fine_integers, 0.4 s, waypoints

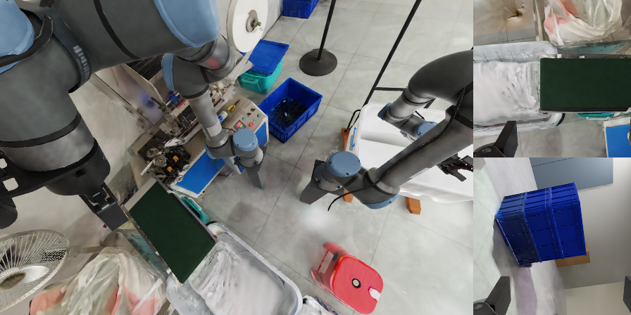R 133 -744 781, -58 -81 -7, -19 5 98, 88. L -423 288 1360, -43 23 -87, 35 94 7, 87. Camera -344 -23 1658, 29 30 -91, 35 -92 -19
13340,-74382,78077,15166,-6496,-3348,8760,-42272,28804,136042,-4433,-26107,-2125,8711

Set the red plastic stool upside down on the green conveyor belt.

-4226,-82149,76191,14018,-4719,-5273,8760,-42281,28815,136034,-4429,-26110,-2115,8712
